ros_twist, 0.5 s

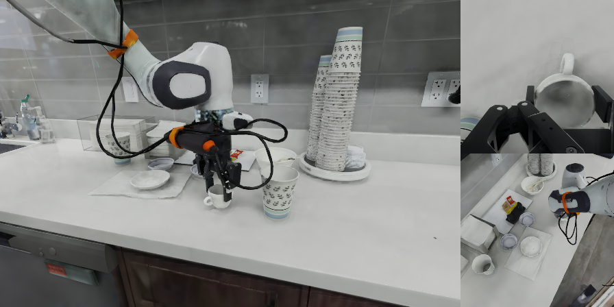R 525 -221 44, -2 -2 -100, 14 99 -3, 63. Camera 141 -562 343, 74 58 -35, 61 -79 -2

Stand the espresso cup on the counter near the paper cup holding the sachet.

twist: {linear: {x: 0.001, y: 0.000, z: -0.022}, angular: {x: 0.01, y: -0.01, z: -0.01}}
gripper: {position: 0.023}
